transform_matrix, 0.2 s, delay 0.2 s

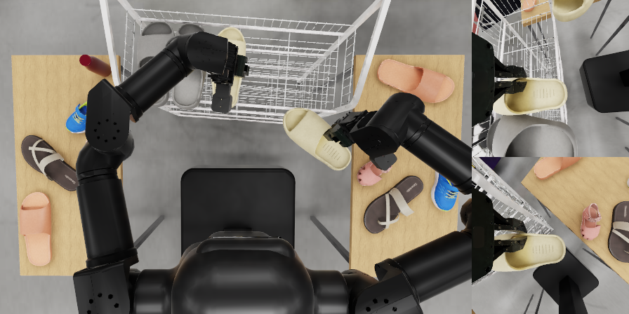R 323 -280 84, 2 6 -100, -70 71 3, 6. L 505 1 60, 8 -19 -98, 17 97 -17, 7. Camera 301 7 1109, -6 1 -100, 1 -100 -1
right matrix: -0.713 -0.701 0.018 0.323 -0.699 0.713 0.058 -0.280 -0.053 0.029 -0.998 0.084; gripper: 0.006
left matrix: -0.982 0.168 0.085 0.505 0.150 0.971 -0.188 0.001 -0.114 -0.172 -0.978 0.060; gripper: 0.007

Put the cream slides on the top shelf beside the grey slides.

right matrix: -0.714 -0.700 0.017 0.323 -0.698 0.713 0.060 -0.279 -0.054 0.031 -0.998 0.084; gripper: 0.000
left matrix: -0.982 0.176 0.074 0.505 0.159 0.969 -0.192 0.002 -0.106 -0.177 -0.979 0.051; gripper: 0.024
